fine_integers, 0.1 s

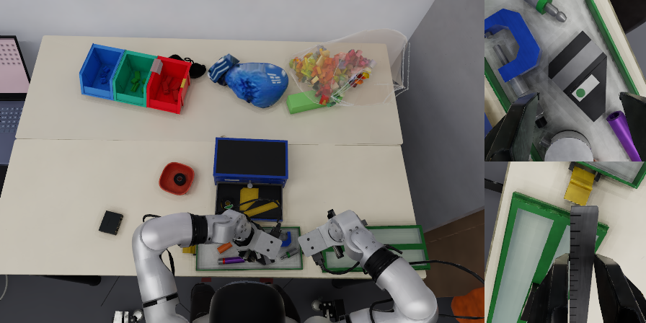R 232 -204 107, 2 0 -100, 91 41 2, 16. L 209 -33 58, -17 -39 -91, -91 42 -2, 55. Camera 63 20 1018, 37 0 -93, 3 -100 2
23204,-20380,10705,16937,26288,197,1569,20886,-3263,5776,14811,-23274,3487,5531

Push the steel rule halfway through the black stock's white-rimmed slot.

23199,-20377,10700,16941,26289,197,0,20855,-3355,5494,14774,-23285,3425,5556
